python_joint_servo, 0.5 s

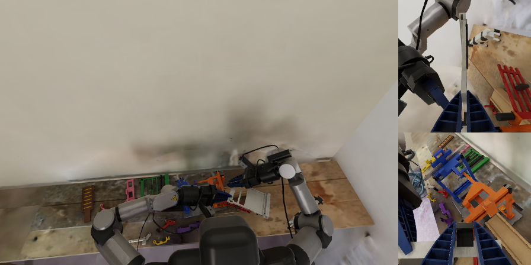R joints -42 -57 -1 -100 -108 89 -104, 391 -130 256, 12 81 -57, 82 -41 -40, 24. L joints -74 65 -63 -119 -47 -21 33, 318 -104 274, -1 -96 -28, -32 27 -91, 6. Camera -65 41 1203, 65 -4 -76, -9 -100 -3
right.servo_j([-0.738, -0.998, -0.010, -1.750, -1.893, 1.554, -1.818])
right.gripper.move(0.024)
left.servo_j([-1.296, 1.128, -1.106, -2.082, -0.824, -0.367, 0.580])
left.gripper.move(0.006)

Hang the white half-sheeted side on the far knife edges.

right.servo_j([-0.739, -0.997, -0.008, -1.752, -1.893, 1.551, -1.816])
right.gripper.move(0.035)
left.servo_j([-1.292, 1.127, -1.104, -2.082, -0.823, -0.367, 0.583])
left.gripper.move(0.000)
